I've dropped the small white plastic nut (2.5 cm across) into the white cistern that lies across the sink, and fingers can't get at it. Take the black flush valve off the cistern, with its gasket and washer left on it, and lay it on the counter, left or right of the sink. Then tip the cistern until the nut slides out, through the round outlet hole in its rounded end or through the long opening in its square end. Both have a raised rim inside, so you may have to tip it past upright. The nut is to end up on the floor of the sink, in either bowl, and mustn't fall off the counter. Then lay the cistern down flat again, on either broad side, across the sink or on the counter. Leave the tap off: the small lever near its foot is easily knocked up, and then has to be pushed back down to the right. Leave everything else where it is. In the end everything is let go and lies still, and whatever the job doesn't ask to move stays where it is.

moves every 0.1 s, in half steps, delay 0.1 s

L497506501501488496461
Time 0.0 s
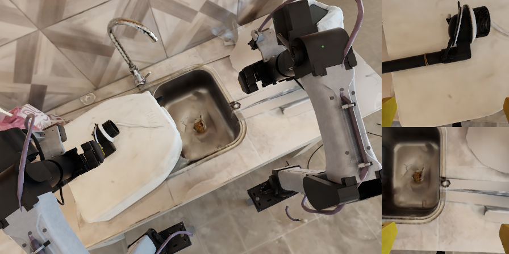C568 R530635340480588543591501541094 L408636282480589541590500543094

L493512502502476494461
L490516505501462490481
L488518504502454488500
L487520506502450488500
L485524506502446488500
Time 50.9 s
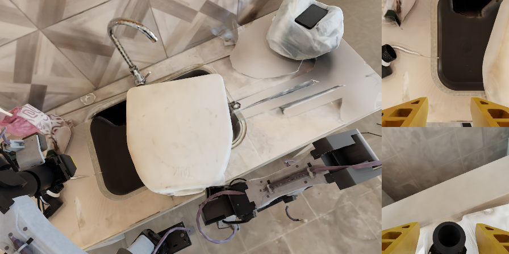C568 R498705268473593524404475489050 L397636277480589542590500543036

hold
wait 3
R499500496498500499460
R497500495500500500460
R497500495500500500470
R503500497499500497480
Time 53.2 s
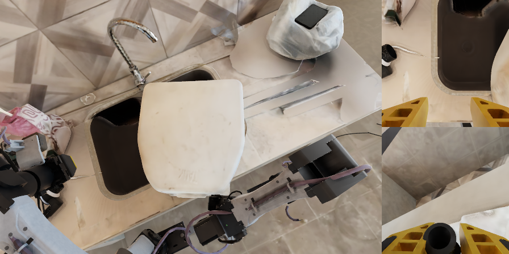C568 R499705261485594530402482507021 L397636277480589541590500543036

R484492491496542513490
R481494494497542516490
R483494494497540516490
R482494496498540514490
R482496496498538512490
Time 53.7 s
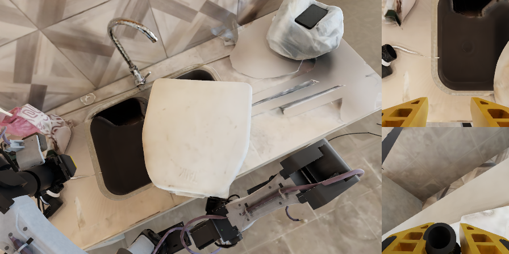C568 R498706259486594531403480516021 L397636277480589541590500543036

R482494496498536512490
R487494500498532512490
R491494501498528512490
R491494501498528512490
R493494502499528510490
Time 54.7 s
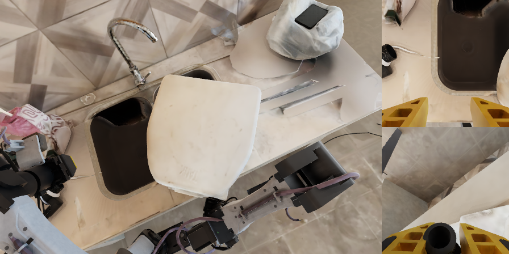C568 R496706258487594532406478526021 L397636277480589541590500543036

R495496503500512506490
R497496503501506504490
R497496503
R497496501
R497496501
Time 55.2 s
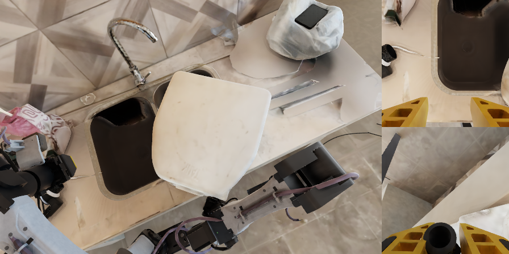C568 R496706258486594533409475533021 L397636277480589541590500543036

hold
R497496501
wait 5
R487498508500502500490
R474498517501506503490
R457498530502514501490
R447504539502522501490
R440506550503528499490
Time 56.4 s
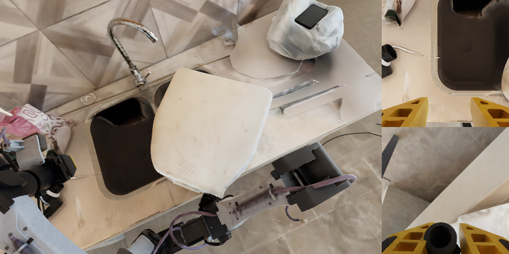C568 R491705262488594533411475538020 L397636277480589541590500543036

R440506556503532499490
R436506555503534499490
R436504553501534498490
R438504549501534496490
R440504548501534496490
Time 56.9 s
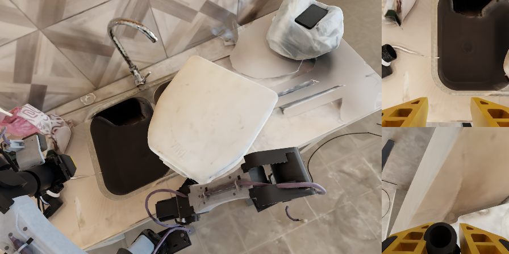C568 R477705273496593536422475557020 L397636277480589541590500543036

R439506545501536496490
R440506543501536498490
R440506543501538496490
R443508545499538496490
R441510544499538496490
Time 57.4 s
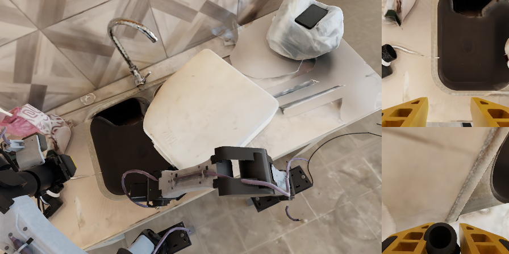C568 R463705283505593537436475573020 L397636277480589541590500543036

R440508543499536497490
R434508541498534499490
R434506540498530499490
R454508525497520501490
R462508519497516501490
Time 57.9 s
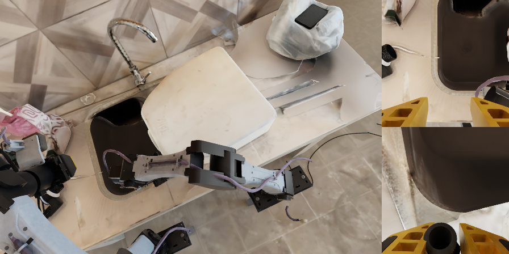C568 R450705293516592536453475585020 L397636277480589541590500543036

R463506517497512503490
R463508517497512503490
R470508513497510503490
R472506510496508505490
R473508506496506505490
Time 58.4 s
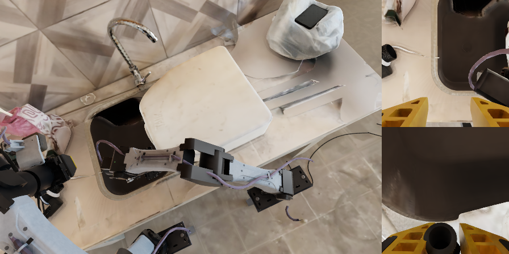C568 R444705298518592535459475588020 L397636277480589541590500543036

R473508504496504505490
R474508502496504507490
R475508500496502507490
R472510501496502507490
R473510500496502507490
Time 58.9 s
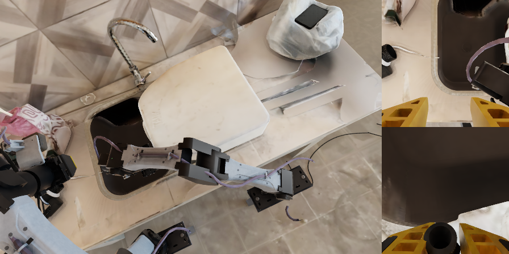C568 R441705301518592535462473589020 L397636277480589541590500543036

R478510497496500507490
R484510492494500504490
R485510493494500504490
R485508493494500504490
R486510491494498504490
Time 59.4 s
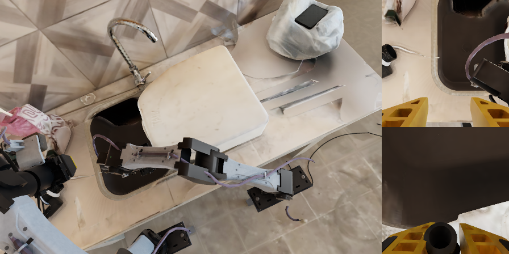C568 R440705302518592535463473589020 L397636277480589541590500543036

R489510490494498504490
R489508490495498503490
R490508491495498503490
R490508491495498503490
R495508490
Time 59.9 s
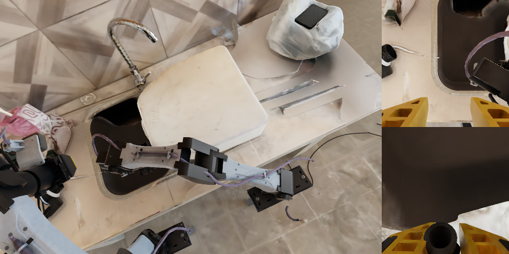C568 R439705302517592535464473589020 L397636277480589541590500543036

R495508490
R495508490
R497506491
R501506492
R502506492
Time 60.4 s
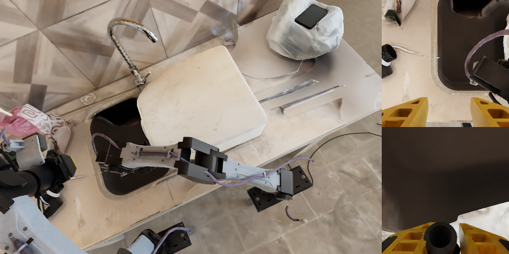C568 R438706302516592535464472589020 L397636277480589541590500543036

R504506495
R504506495
R504506495
R504506495
R504506495
R504506495
R504504495
R504504495
R504504495
R504504495
R504504495498500499530
R504504495498500499530
R507502498499500496524
R514496509507498492500
R510494514511498493500
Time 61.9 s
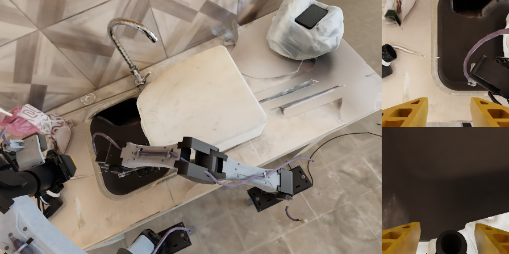C568 R437707300514595529466477591049 L397636277480589541590500543036

R504494514511498497500
R504494514509498497500
R503496511507498498500
R502496507
R490494511516500508500
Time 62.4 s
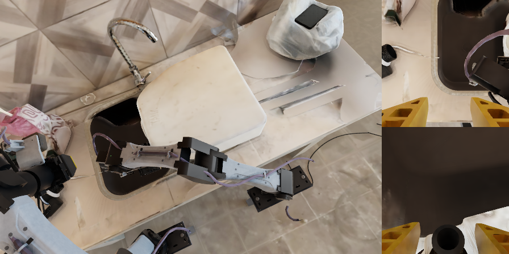C568 R438707301516593532465475590049 L397636277480589541590500543036

R482492517525500514500
R484490516525500514500
R491474514530500516500
R491460514537502523500
R494448511544500527500
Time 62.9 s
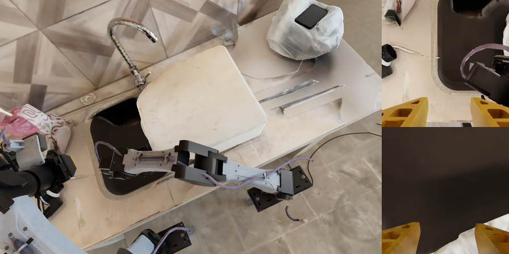C568 R436712303511588545465461585049 L397636277480589541590500543036

R494438511547500530500
R496436511546500532500
R498442514545498529500
R502446513541498528500
R502448513538496525500
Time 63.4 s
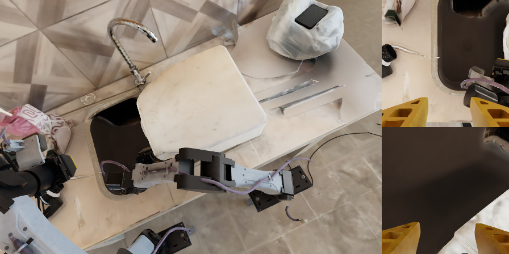C568 R435711303497574568470435570049 L397636277480589541590500543036

R507450511528498518500
R513456506520498511500
R513460504514496509500
R510464501510496508500
R506466500504498506500
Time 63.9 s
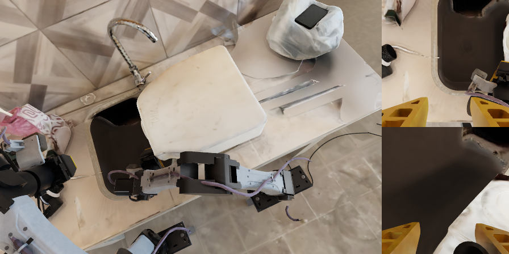C568 R437709304490562578474423558050 L397636277480589541590500543036

R501468498
R499468497500498506500
R499468497500498506500
R501468498
R499468497500498506500
R496470499500498506500
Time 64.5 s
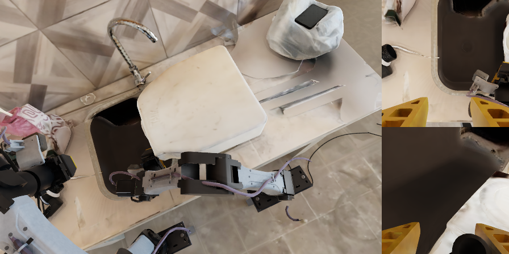C568 R438709304490561579473422556050 L397636277480589541590500543036

R495478503
R497490503
hold
R501502503
hold
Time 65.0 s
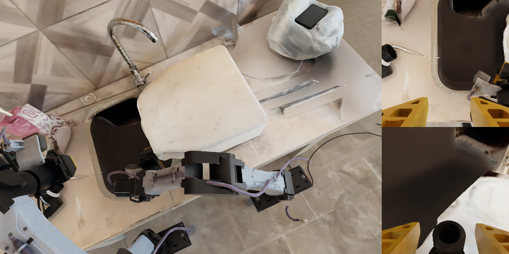C568 R437705304488560579475421556050 L397636277480589541590500543036

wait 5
R501502503500502500460
R501502503500502500460
R499502502500500500470
R501510496497500497480
R501508496497500497480
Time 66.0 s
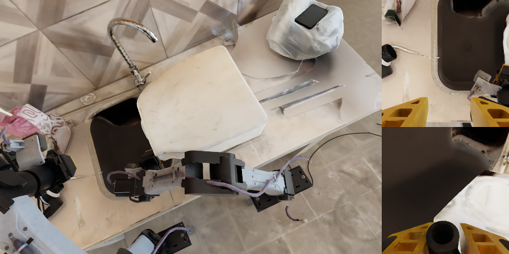C568 R437704304487559580476420555021 L397636277480589541590500543036

R501508496496500499480
R499508497
R499506497
R501488498494498504490
R499470496491498510490
R508432496486498518490
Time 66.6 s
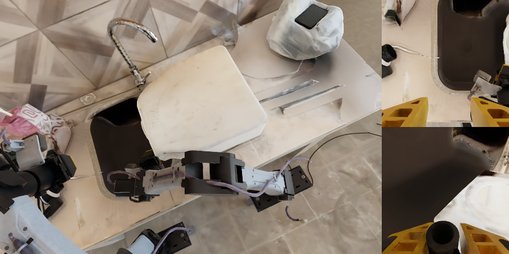C568 R437704304487559579476421556021 L397636277480589541590500543036

R511394497484498530490
R515354505482498541490
R516326516486500550490
R507360517491502541490
R515368520491502539490
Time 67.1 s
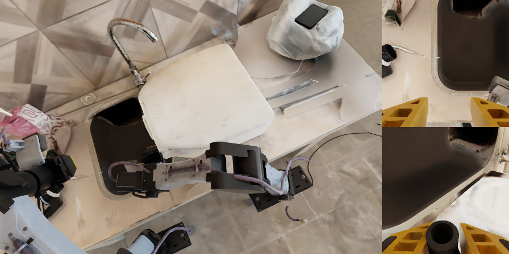C568 R442689303478566572484425564020 L397636277480589541590500543036

R523370520491504539490
R539350523489504545490
R548332528488504551490
R557336531488504551490
R562348531486504548490
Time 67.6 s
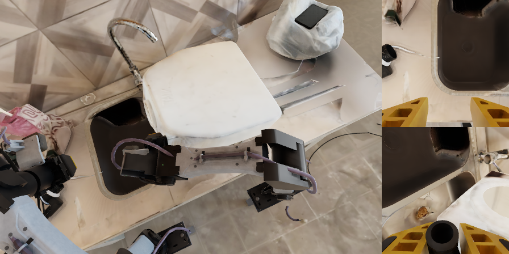C568 R449667306464567565498430571020 L397636277480589541590500543036

R568358531487504546490
R572364530487502546490
R579372530484502548490
R583378529484500548490
R586386526483498547490
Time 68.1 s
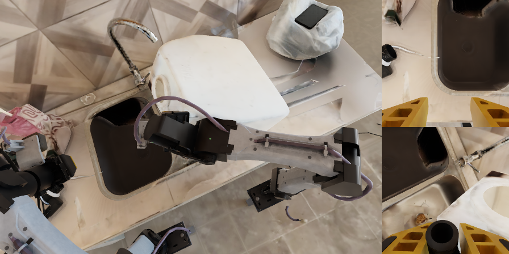C568 R463642312448563558515440578020 L397636277480589541590500543036

R587394524483496547490
R587400522482496549490
R589404523480494548490
R589412517483494545490
R587420510486494544490
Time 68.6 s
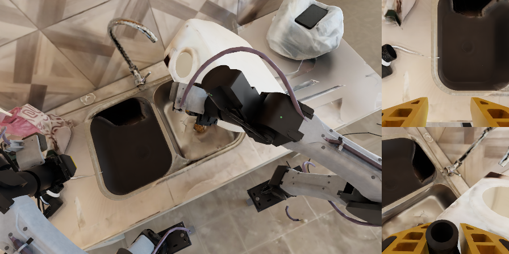C568 R483623321432552552529454584021 L397636277480589541590500543036

R578430498489492541490
R573436490489490539490
R564444483490488537490
R557448479491484533490
R550448476489482532490
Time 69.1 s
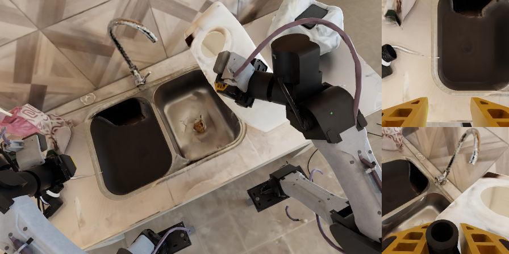C568 R502612326423539551539465585021 L397636277480589541590500543036

R545446477488480532490
R547436490489480532490
R551426504491482533490
R537428508499484529490
R517434506509484524490
